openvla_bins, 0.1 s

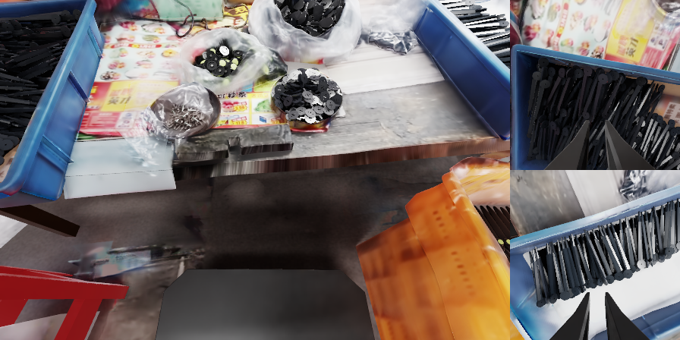R 433 -224 284, -13 30 95, 20 -93 32, 15. L -363 -234 285, 18 32 93, 32 87 -37, 16. Base. Camera 292, 0 -50 -87

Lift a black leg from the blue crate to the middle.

127 133 136 126 131 115 39 127 131 141 126 125 140 39 128 128 128
